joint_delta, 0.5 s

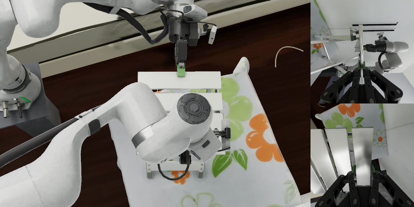R joints 13 -8 0 -112 -1 104 30, 505 -179 385, 0 -2 -100, -27 -96 2, 55. L joints -6 27 11 -99 -82 71 39, 566 31 379, -28 -96 0, 0 0 100, 11. Camera 375 -351 1439, 8 28 -96, 96 -27 0

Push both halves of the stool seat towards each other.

R502497500498500501501513 L501498497498503505502489
